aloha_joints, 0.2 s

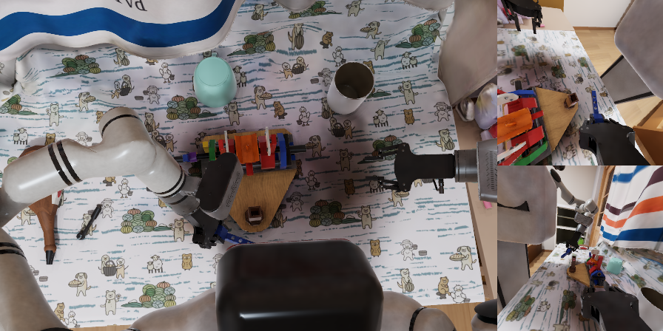R joints 11 88 -83 -47 -70 -103 -306, 256 -213 148, 11 92 -37, 98 -5 17, 31. L joints -50 -82 135 100 84 77 227, 159 79 110, -36 -31 -88, -90 38 24, 20. Camera 109 28 964, 20 -1 -98, -7 -100 0
[-0.866, -1.431, 2.348, 1.742, 1.467, 1.348, 3.959, 0.31, 0.188, 1.538, -1.457, -0.826, -1.219, -1.789, -5.340, 0.48]

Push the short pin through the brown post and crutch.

[-0.829, -1.414, 2.258, 1.731, 1.408, 1.394, 3.755, 0.00, 0.188, 1.538, -1.457, -0.826, -1.219, -1.789, -5.340, 0.47]
